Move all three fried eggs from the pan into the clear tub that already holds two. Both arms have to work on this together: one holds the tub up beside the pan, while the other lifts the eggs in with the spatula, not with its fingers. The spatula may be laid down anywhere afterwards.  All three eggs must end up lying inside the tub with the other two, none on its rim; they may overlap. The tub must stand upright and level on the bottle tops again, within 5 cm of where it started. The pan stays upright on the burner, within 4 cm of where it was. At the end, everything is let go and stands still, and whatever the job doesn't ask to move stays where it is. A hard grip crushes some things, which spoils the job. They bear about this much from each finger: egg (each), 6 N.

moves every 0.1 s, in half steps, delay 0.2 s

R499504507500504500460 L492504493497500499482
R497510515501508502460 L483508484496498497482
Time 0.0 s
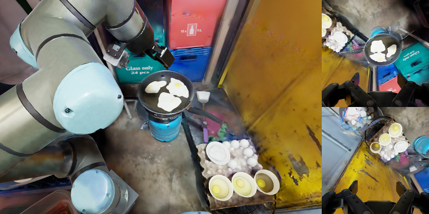C557 R602591269530588537420501560087 L499591351530587539421500561088

R495514521501512502460 L476512479495498496484
R495514521502512504468 L476512479495496496500
R496510518501510502483 L480510483494498496500
R498510517501510502492 L480508483494498496500
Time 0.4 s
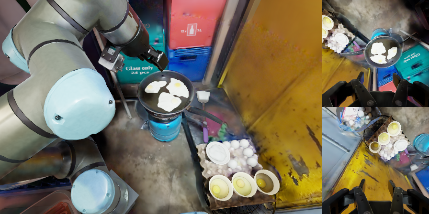C557 R602593272531588536424501564051 L497592348531587537420502560069

R498512517501510502500 L478510484495498496500
R496514518502512504500 L477510481495496496500
R494514519502512504500 L476512479495496496500
R495514521501512502500 L476510479494498496500
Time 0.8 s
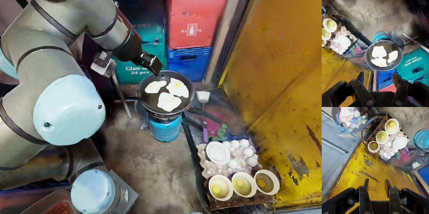C557 R601595275532588535428499569039 L493594345533588535420507559069

R495514521501510502500 L476512479494498496500
R497514520499510503500 L477510481495498498500
R496512518499510503500 L479510481496498497500
R496512518501512502500 L479510481496498497500
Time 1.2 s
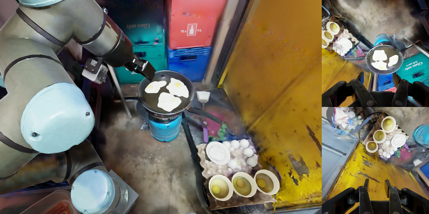C557 R600597278534588533433498574039 L489596341534588532419511558069

R496510518503512501500 L478510480495498496500
R497512520502512504500 L476512479494496496500
R497512520499510503500 L477512481494496496500
R495512521501510502500 L477512481494496496500
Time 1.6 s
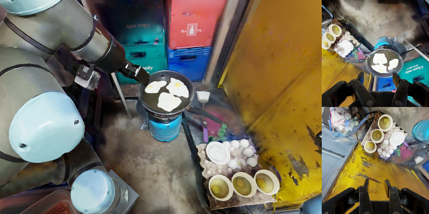C557 R599599282535589531439496579039 L485598338536588530418514556069

R495512521501512502500 L477510481495498496500
R495514521502512504500 L476510479495498496500
R496512518501510502500 L479510481495498496500
R498508517501510502500 L479510481494498496500
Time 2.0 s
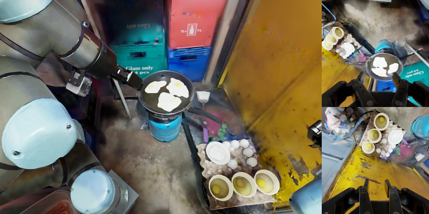C557 R598602285535589529445495583039 L480600334537589528418518554069

R496512518501510502500 L477510482494498496500
R497512520501512502500 L476510479494498496500
R495510521501512502500 L476512479495496496500
R495514521501512502500 L476512479496496497500
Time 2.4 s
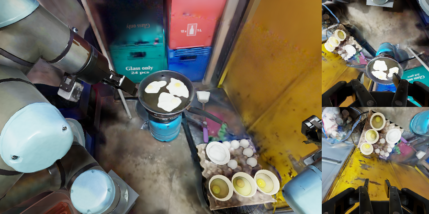C557 R598604288536589527451494587039 L477602331539589525418522552069

R495512521501510502500 L477512481496496497500
R497512520501510502500 L477510481494498496500
R496512518501510502500 L477510482495498496500
R497508520501512502500 L477510482495498496500
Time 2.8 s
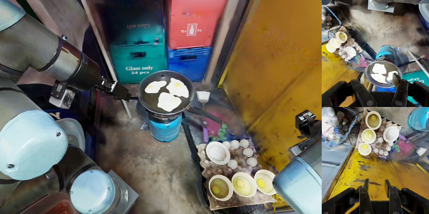C557 R597606292537590525457493590039 L472604327540589523417525550069

R497508520501512502500 L477512482496496497500
R497512520502512504500 L475512482495494498500
R495512521501510502500 L475512482496494497500
R495510521501510502500 L475512482496496497500
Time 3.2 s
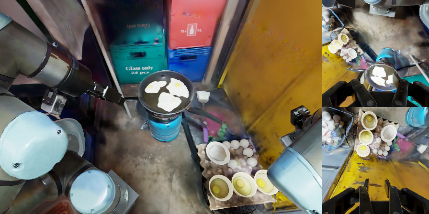C557 R596608295537590522464492593039 L468606324542588521417528548069

R495512521501512502500 L475512482495496496500
R497510520503512501500 L475512482494496496500
R497510520503510501500 L478510484496496497500
R496510518501510502500 L479512486497494499500
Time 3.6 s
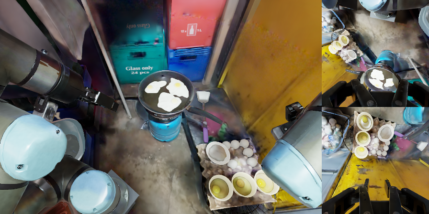C557 R595611299537591520471491595039 L463608320543588520416531544069

R496510518501510502500 L477512485497494499500
R495510521501512502500 L472514485496492497500
R495510521501512502500 L472512485496492497500
R496510522502512504500 L473514487496492497500
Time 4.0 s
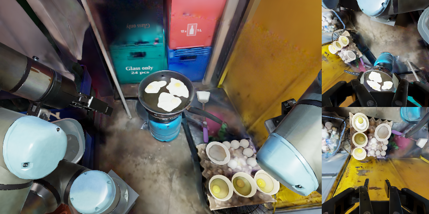C557 R594613302538591518477490597039 L459610318543588520415533541069

R495512521502512504500 L475512486497492499500
R495512521501512502500 L475514486497492499500
R496510518501510502500 L477512487497494499500
R497510520501510502500 L476512488497492499500
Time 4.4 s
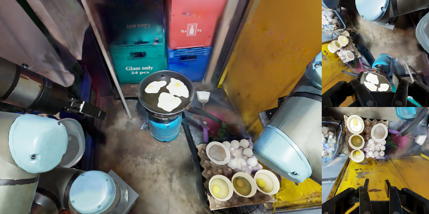C557 R593615306537591516485489598039 L454613315543588520413535536069

R497510520501510502500 L475512490497490499500
R496512522501512502500 L470514491500488500500
R495512521501512502500 L470514491500490500500
R495512521502512504500 L472516490500490500500
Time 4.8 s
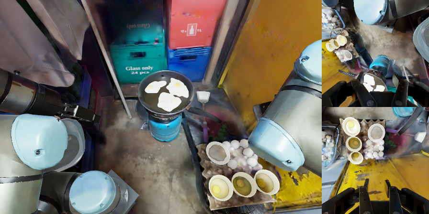C557 R592617309537592514492489599039 L450615313543588522412536530069

R493512522501512502500 L472514490498488501500
R496512522501512502500 L472514490498488501500
R496510518501510502500 L478510493498492501500
R496510518501510502500 L480512497500490500500
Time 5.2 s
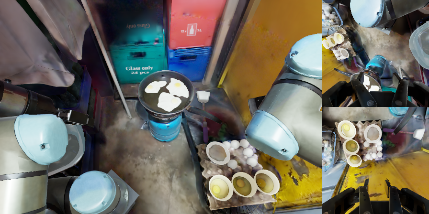C557 R591620313537592512499488599039 L445617311541588524410535524069

R493512522501512502500 L477512498501488502500
R492516529502516504500 L472514499502484504500
R494516528502516504500 L470512499502484504500
R494516528502516504500 L472514499502484504500
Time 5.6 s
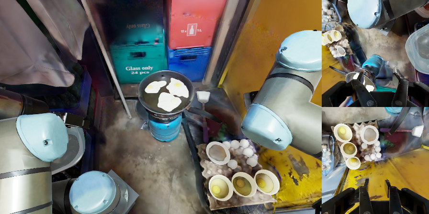C557 R590622316537593509507487599039 L440620310538588527408535518069

R494514523501512502500 L475512499501486502500
R494514523501514502500 L478512500502488504500
R492516524501514502500 L479510502502486504500
R492516529502516504500 L477510503503486505500
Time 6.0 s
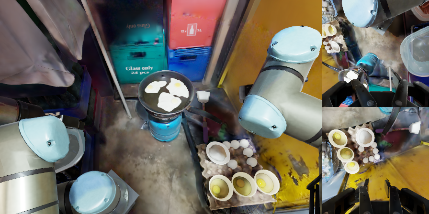C557 R589625321536593507516486598039 L436622310534589531406533509069

R492518529502516504500 L477510503502484504500
R494516528502516504500 L477510503503486505500
R494514523501514502500 L480510501502488504500
R494514523501514502500 L479510504505488504500
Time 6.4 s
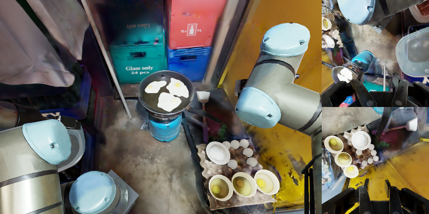C557 R588628325534594504526486595039 L432624311529589535405530501069

R492516524500514504500 L479510504504486503500
R492518529500516504500 L477510503503484505500
R492516529502516504500 L477510503502484504500
R492516529501516502500 L477510503503486505500
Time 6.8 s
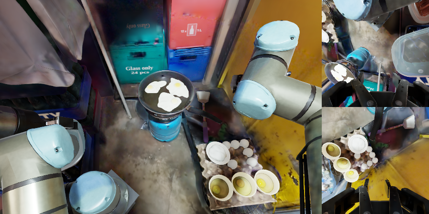C557 R587631330533594501535486593039 L428626311524589539404528494069

R494514523501512502500 L479510504502488504500
R494514523501512502500 L481508503502488504500
R494516523502514504500 L479510504502486504500
R492518529502516504500 L477510503505484504500
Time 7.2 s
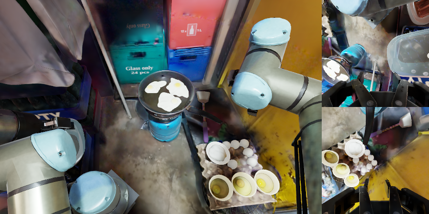C557 R586633334532595499544486589039 L424628312518589542404526486069

R492518529502516504500 L477512503503484505500
R492518529502516504500 L477510503503486505500
R494514523502514504500 L481508503502488504500
R492514524501514502500 L479508504504488503500
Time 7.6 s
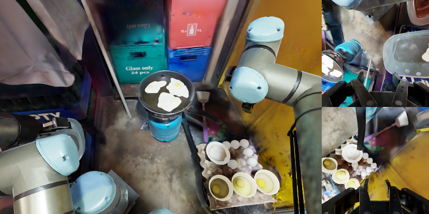C557 R585636339530595497553486584039 L420630312511589545405523477069

R490514525501514502500 L479510504504486503500
R492518529502516504500 L477512503503484505500
R492518529502516504500 L477510503503486505500
R492518529502516504500 L477510503503486505500
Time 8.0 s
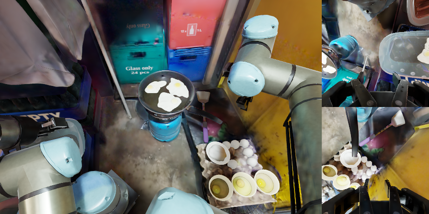C557 R583639343528596495560486579039 L416631313506588547407522470069

R492514524501512502500 L481508503502488504500
R494516523500512504500 L481510503502486504500
R492516524500514504500 L479508504503486505500
R492518529502516504500 L477510503505486504500
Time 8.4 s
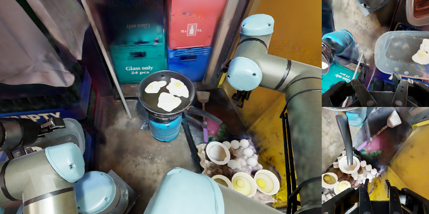C557 R582642348525597494568487573039 L413633313499588548410520462069

R492518529501516502500 L477510503505486504500
R492518529501516502500 L477512503502486504500
R492516524501514502500 L481508503502486504500
R491516522502514504500 L479508502502488504500
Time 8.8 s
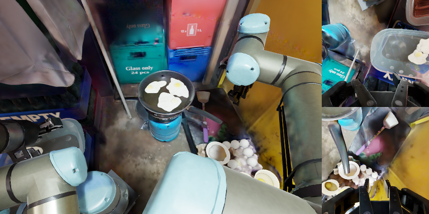C557 R581645353523597492575488566039 L409635314492587550413518455069

R492516524502514504500 L473510500504486503500
R492516529502516504500 L469514500502486504500
R492518529502516504500 L469514500504484503500
R492518529502516504500 L469514500502486504500
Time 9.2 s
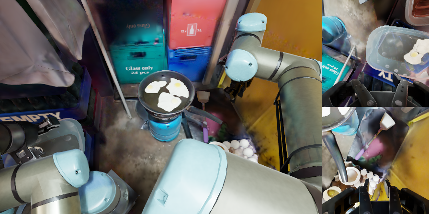C557 R580648357520598491581489558039 L404637314486586550416517448069

R492516524501512502500 L472512499504486503500
R493514522501512502500 L474512498501490502500
R492512520499510503500 L472512494503492501500
R493514522500512504500 L470512493502494499500
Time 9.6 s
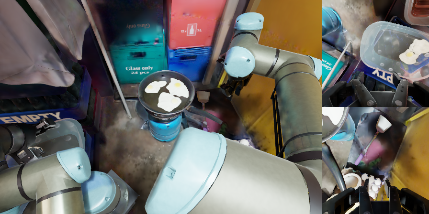C557 R579651361518598490586490550039 L399639314480584550421516441069

R493514522501510502500 L470512493502494499500
R495514521501512502500 L470512495501494497500
R493512522501512502500 L470514493502494499500
R493514522502512504500 L470514493502494499500
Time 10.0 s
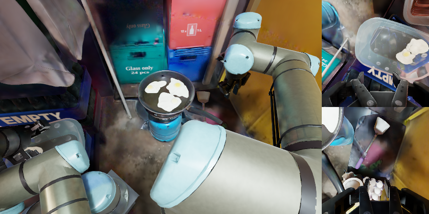C557 R578653365516598489589491544039 L394641313478584550424517438069

R493512517501510502500 L472512494502494499500
R494512519501510502500 L472510494
R494512519501510502500 L473510491500498496500
R493514522502512504500 L472510490
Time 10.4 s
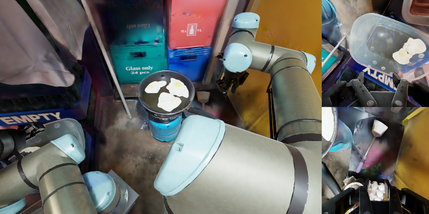C557 R577655368513598489592492538039 L388644312477584550426518435069

R495514521501512502500 L470508491502500495500
R493514522501512502500 L470508491
R493514522501512502500 L469508489502500495500
R493514522502512504500 L470508491
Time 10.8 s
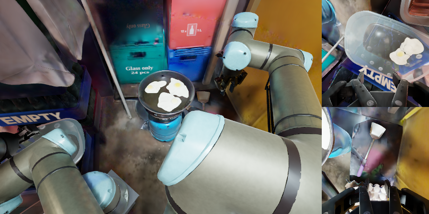C557 R576657372511599488595493531039 L383646310479584550427521435069

R494512519499510503500 L473508491502502495500
R493514517499510503500 L473506491
R494512519501510502500 L471506488502504495500
R493514522502512504500 L470506486501504493500
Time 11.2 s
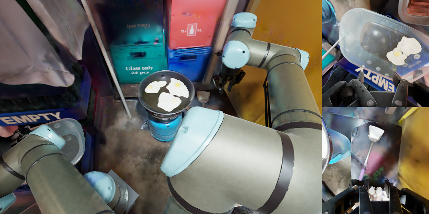C557 R575659375509599488597494524039 L379648308482584551427523436069

R493514522501512502500 L470508486501506493500
R493514522501512502500 L473508487501506493500
R494514519501510502500 L471508488501506493500
R495514521502510504500 L470508486501504493500
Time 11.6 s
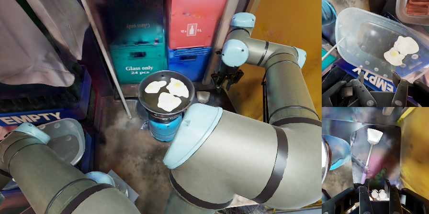C557 R574662379507599488599495516039 L373649305488585552426527439069

R494514519501510502500 L473506487500504496500
R494518519501510502500 L475506486500506496500
R493522517501510502500 L475506486501508493500
R492528520500512504500 L472508485500508491500
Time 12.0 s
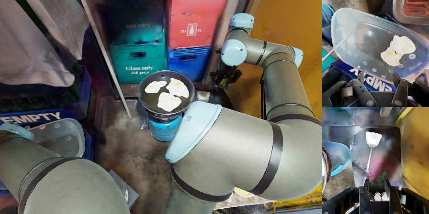C557 R573664382505599489599496510039 L369651303492585552425530441069

R492528520501512502500 L472508485500508491500
R492528520501512502500 L472506485501508493500
R492526520501510502500 L472508485501508493500
R492528520502510504500 L472508485501508493500
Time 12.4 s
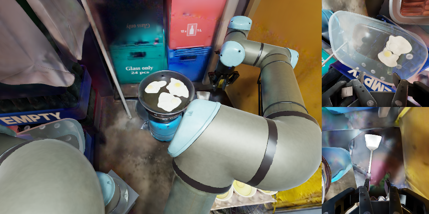C557 R572668385503599489600498503039 L364652301500585552424534445069

R493522517501508502500 L477506487501506493500
R495524512501506502500 L479504486501506493500
R495528507 L480504488501506493500
R496534506501504502500 L475506486501508493500
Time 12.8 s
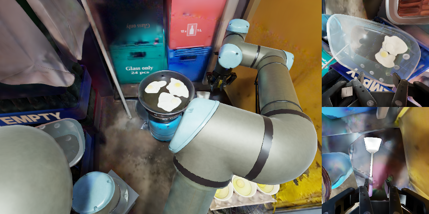C557 R571673388501599489600499497039 L359654298506585553423538448069

R496536505 L475506486501506493500
R496536505500504500500 L474506484501508493500
R496536505500504500500 L475506486501508493500
R494536505 L475506486501508493500
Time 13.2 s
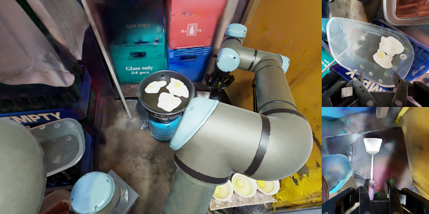C557 R571678389500599490600500495039 L355655296512584553423541452069

R494536505498504501500 L475508486501506493500
R495524503 L484504490500504496500
R496524502 L484504490500504496500
R496526500 L481504489500506496500
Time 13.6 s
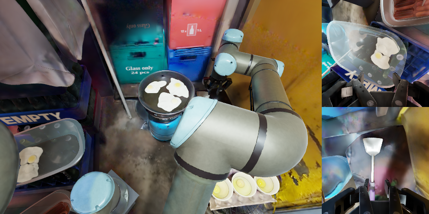C557 R570684390500599489600500493039 L351656293519583552422545456069

R496536500 L474506484501508493500
R496536500 L474508484501508493500
R497534499 L477506485501508493500
R496532500 L477506487499506494500
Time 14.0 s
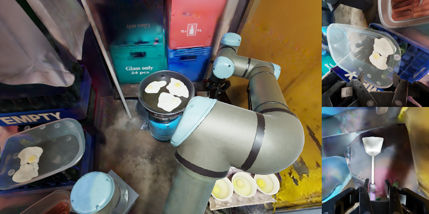C557 R570688390500599489600500492039 L348657291524582552422548459069

R496530497 L480506488499506494500
R496528500 L481506489499506494500
R497526499 L484504490500506496500
R496520500 L486504491
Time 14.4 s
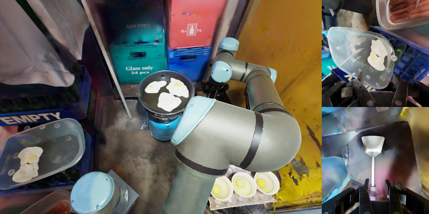C557 R569694390500599489600500492039 L344658289530581550423552463069

R497518499 L488504490501502497500
R497518499 L487504493500502496500
R497518499 L487502493500504496500
R497516499 L490502494
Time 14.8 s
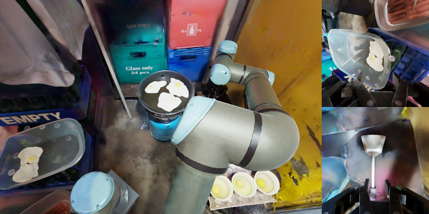C557 R569697390500599489600500492039 L342659287532580550423553464069

R497516499 L490502494501504497500
R497516499 L491502496
R497514499 L491502496
R496512500 L493502495
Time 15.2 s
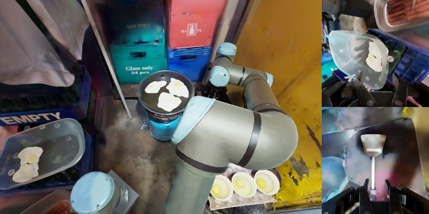C557 R569699390500599489600500492039 L340659286535580549424555466069

R496510502 L493502495499502498500
R497510499 L494502496
R498510501 L495502496
R498508501 L496502497
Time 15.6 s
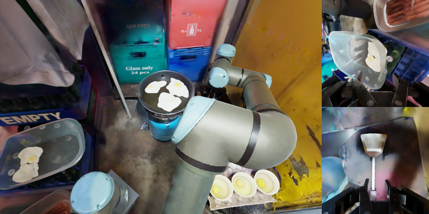C557 R569701390500599489600500492039 L339660286536579549424555467069

R498508501 L495500496501502497500
R498508501 L494500496
R498508501 L494500496
R497510499 L495502498
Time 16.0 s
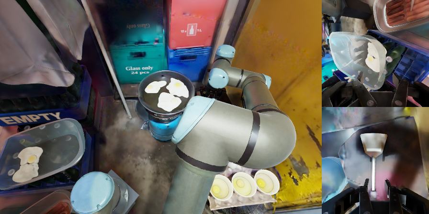C557 R569702390500599489600500492039 L338660285538579548424556467069

R497508499 L494502496
R497510499 L494502496500502500500
R498510501 L495502496
R498510501 L495502496
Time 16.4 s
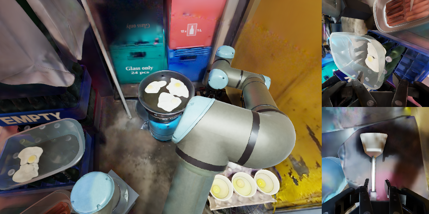C557 R569703390500599489600500492039 L337660285538579548424557468069

R498506501 L496500497499500498500
hold
hold
hold
